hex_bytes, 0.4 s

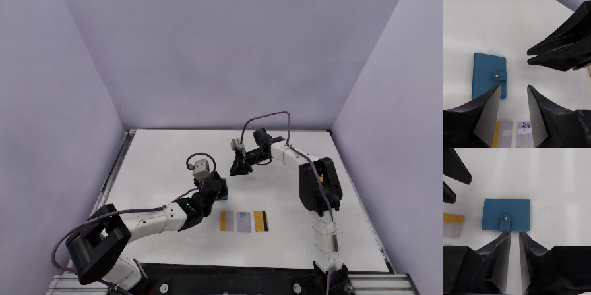R 37 759 534, -90 42 -12, -10 7 99, 11. L -20 728 457, 17 38 91, 89 -46 3, 41. Camera 857, -1 75 66, 100 1 0

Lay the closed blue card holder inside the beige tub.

838755873528757A15BF087A59C6B98C77C09688A3
